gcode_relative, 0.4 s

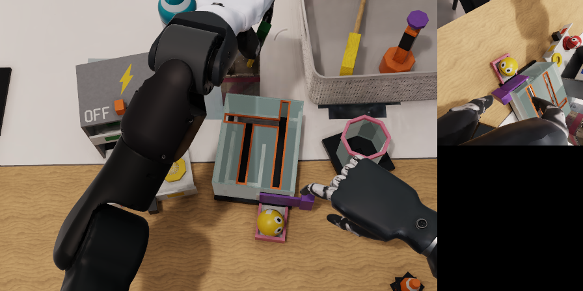R 407 -94 127, 13 53 -83, 50 69 52, 50, tips -17 87 169, -16 157 178, -33 104 137, -39 104 115, -53 104 115. L 617 -16 247, -9 -43 -90, 92 -39 9, 14, tips 42 112 146, 41 156 144, 50 117 106, 63 116 91, 86 113 82. Camera 192 -1 876, 38 6 -92, 2 -100 -6

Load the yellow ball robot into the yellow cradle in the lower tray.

T1 G91 G1 X-11.2 Y14.8 Z1.8 A-19.0 B-19.1 C13.4 S57.0
T2 G91 G1 X19.8 Y7.3 Z-3.1 A1.4 B-0.8 C3.6 S3.3
